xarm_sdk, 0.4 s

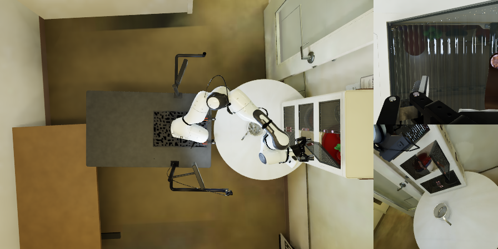R 740 -87 667, 96 16 -23, -15 99 3, 89. Camera -9 73 2016, -1 -2 -100, 100 1 -1
arm.set_servo_cartesian([740.0, -87.1, 666.8, 172.5, 76.5, -178.4])
arm.set_gripper_position(850)

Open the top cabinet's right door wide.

arm.set_servo_cartesian([698.1, -153.6, 671.8, 179.9, 77.7, -170.2])
